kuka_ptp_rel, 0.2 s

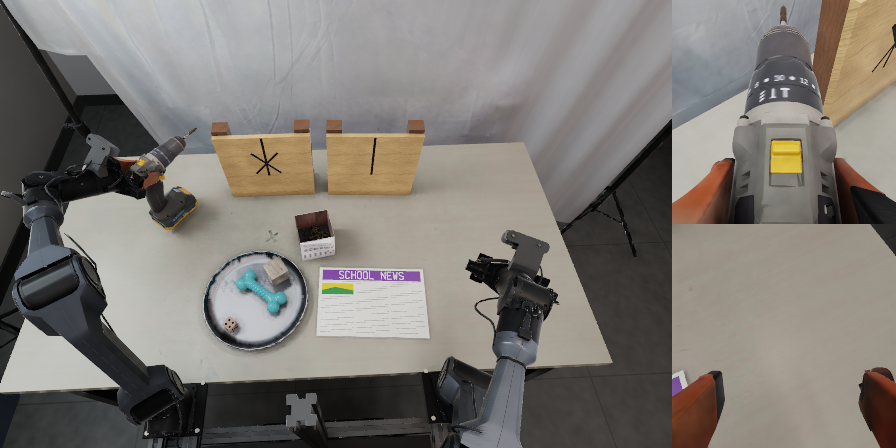R joints -36 49 -35 0 46 -1, 195 -402 203, 54 -29 -79, -47 -88 1, 80. L joints 28 113 -92 -60 64 92, 482 383 225, 66 -50 -56, -61 -79 -2, 52. Camera -130 -45 942, 53 -2 -85, -4 -100 0

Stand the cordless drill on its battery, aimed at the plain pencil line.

R: GRIP(80.2)
L: PTP_REL {A1 -0.06, A2 0.11, A3 -0.26, A4 0.23, A5 0.01, A6 -0.32}
L: GRIP(34.0)
